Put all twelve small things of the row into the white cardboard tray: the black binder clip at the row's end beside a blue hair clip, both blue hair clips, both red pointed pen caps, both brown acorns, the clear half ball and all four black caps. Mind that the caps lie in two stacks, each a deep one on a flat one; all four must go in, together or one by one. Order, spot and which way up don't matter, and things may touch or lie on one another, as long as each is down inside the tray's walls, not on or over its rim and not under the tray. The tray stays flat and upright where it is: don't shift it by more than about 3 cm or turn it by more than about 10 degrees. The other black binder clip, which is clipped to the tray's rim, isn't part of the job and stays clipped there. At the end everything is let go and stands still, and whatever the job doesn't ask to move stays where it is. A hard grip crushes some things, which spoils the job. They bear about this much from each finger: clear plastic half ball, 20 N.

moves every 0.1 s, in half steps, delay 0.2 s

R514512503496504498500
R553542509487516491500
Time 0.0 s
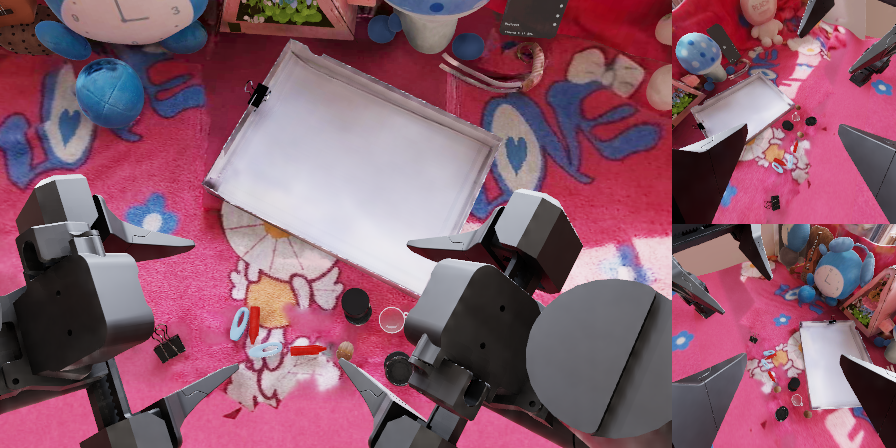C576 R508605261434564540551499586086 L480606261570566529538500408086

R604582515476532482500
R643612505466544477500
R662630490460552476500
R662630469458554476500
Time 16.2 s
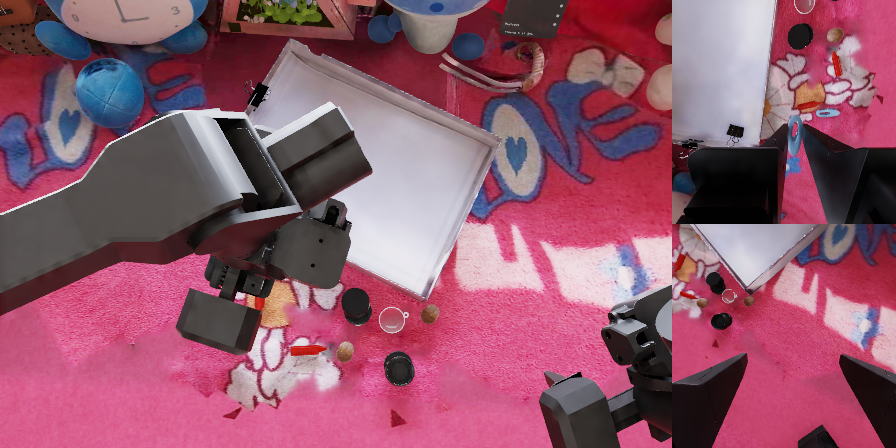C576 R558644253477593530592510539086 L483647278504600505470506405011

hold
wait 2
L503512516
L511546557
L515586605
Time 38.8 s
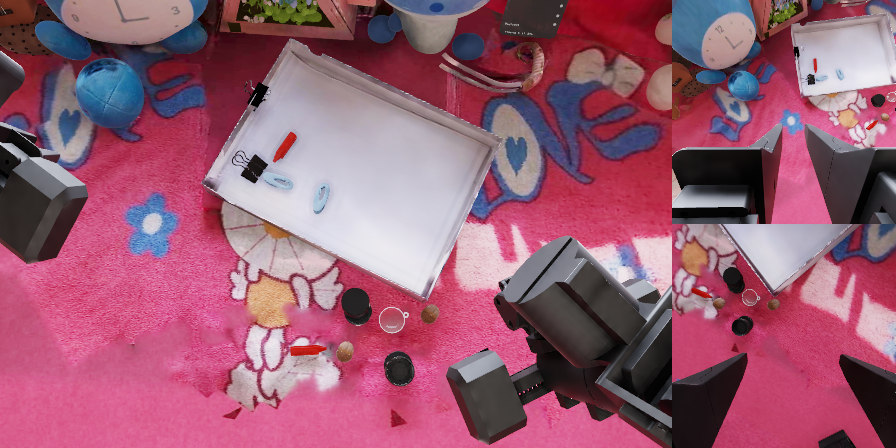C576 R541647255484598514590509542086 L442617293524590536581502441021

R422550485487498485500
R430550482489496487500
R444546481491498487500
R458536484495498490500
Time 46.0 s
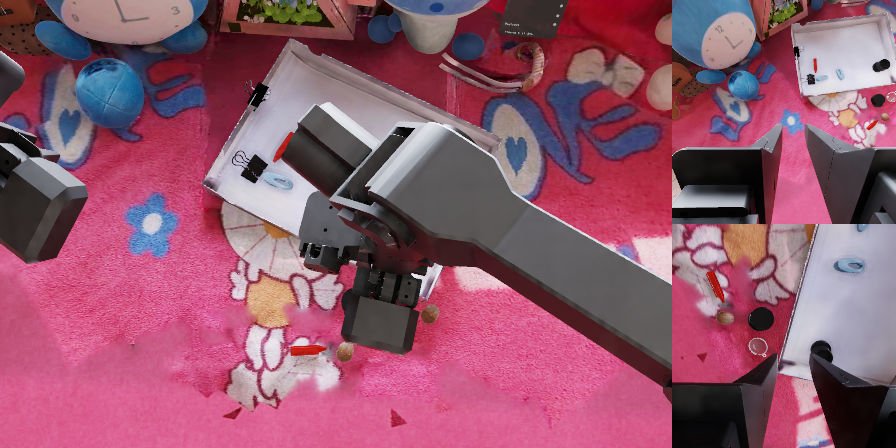C576 R515655277500600500523500597029 L442617293524590536581502442021

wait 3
R485504491500496500500
R448516462500482500500
R411528428500468500500
R395538401500460500500
R407536398500462500500
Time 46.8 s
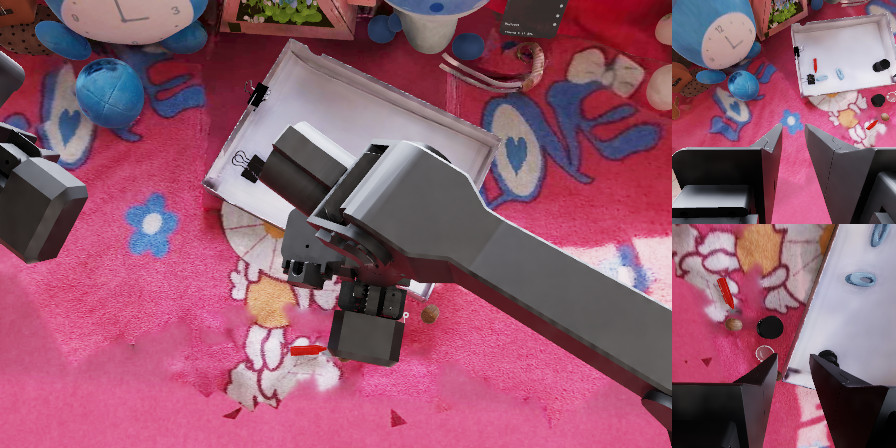C576 R509657273500600500515500599029 L442617293524590536581502442021

R441526425500474500500
R475512468500490500500
R495504494
hold
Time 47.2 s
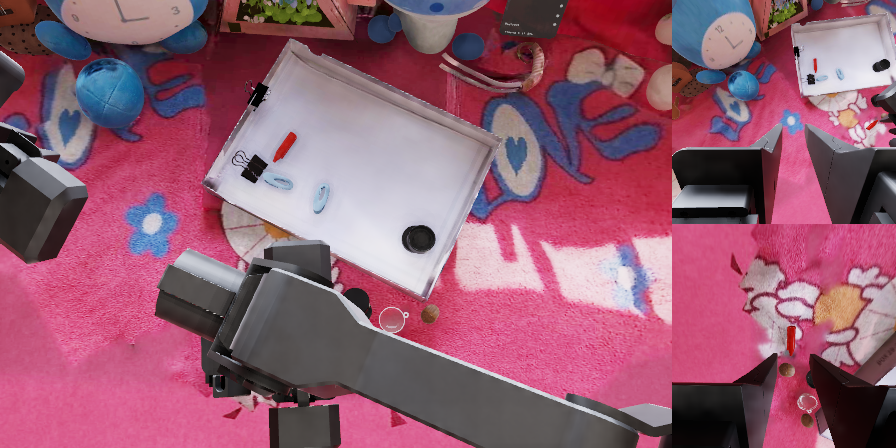C576 R494663256500600500493500600029 L442617293524590536581502442021

hold
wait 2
R502512502
R502524502
R502530502
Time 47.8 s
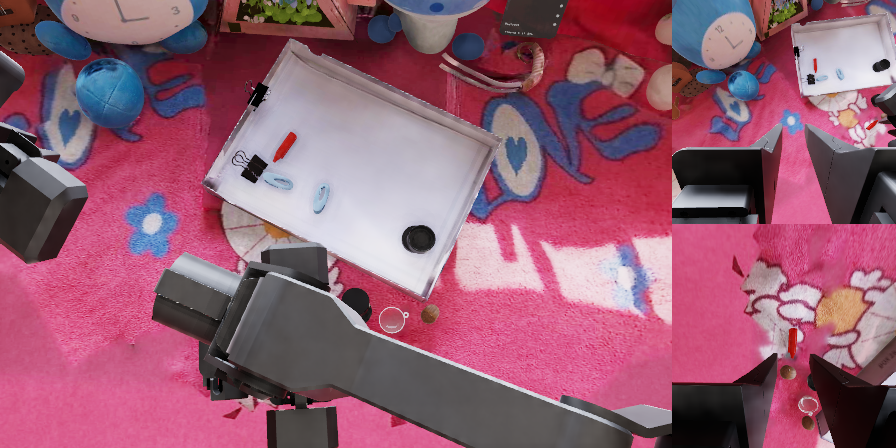C576 R494664256500600500493500600029 L442617293524590536581502442021

R500530502
R502530502
R502530502
R502524502
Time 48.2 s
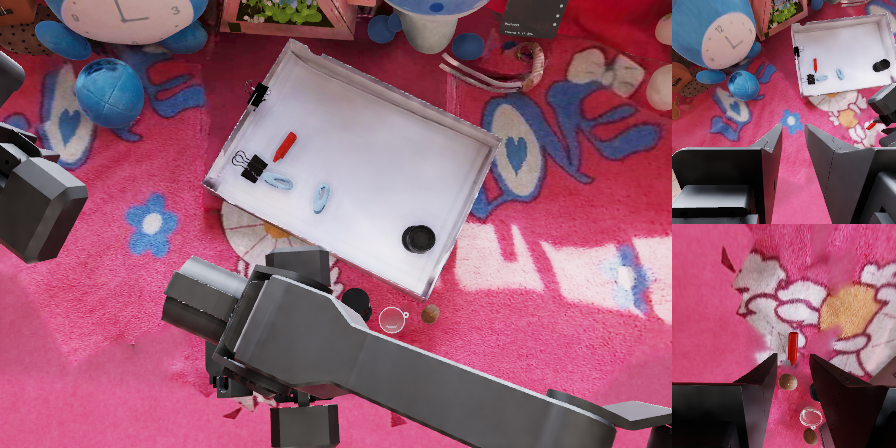C576 R494670256500600500493500600029 L442617293524590536581502442021

R500518500
R500514500
R500508500500500502495
R500504500500500502495
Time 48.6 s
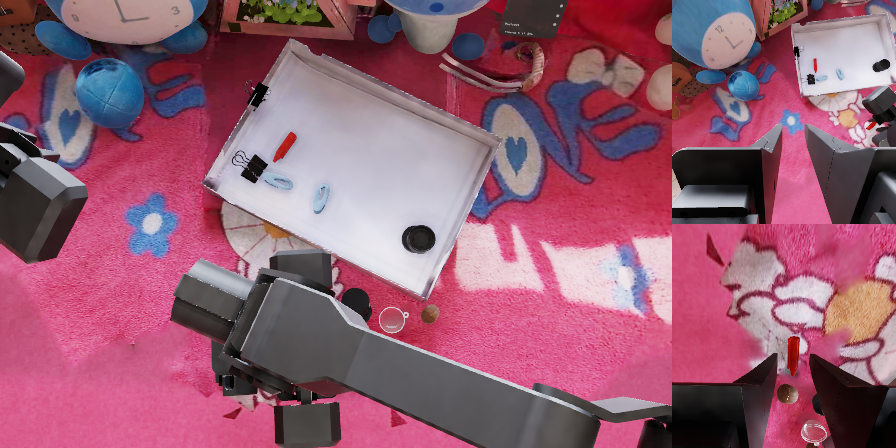C576 R494674257500600500494500600029 L442617293524590536581502442021

R500500500500500500492
R498498498500500500492
R500500498500500500495
R500500500500500500495
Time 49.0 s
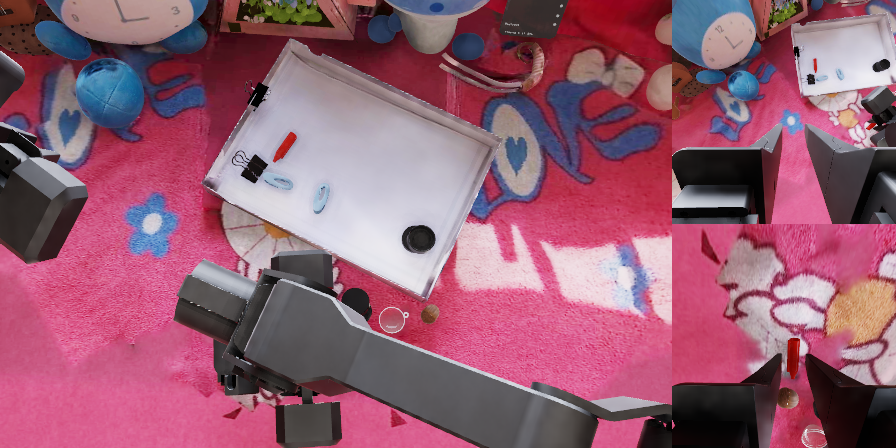C576 R494675257500600500494500600017 L442617293524590536581502442021

R500500500500500500494
R498498500500500500495
R500500500500500500495
R500500500500500500495
